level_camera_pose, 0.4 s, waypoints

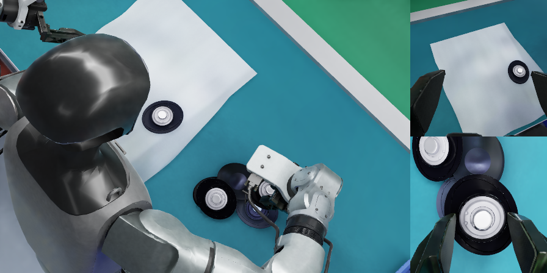R 118 1158 337, -34 91 22, 56 1 83, 44. L -220 992 593, 78 58 22, 31 -5 -95, 82. Camera 1230, 0 94 35, 100 0 0
R530790334466591522556501583044 L445748398578558522531495405082

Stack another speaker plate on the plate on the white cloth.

R500792359468593520553500585029
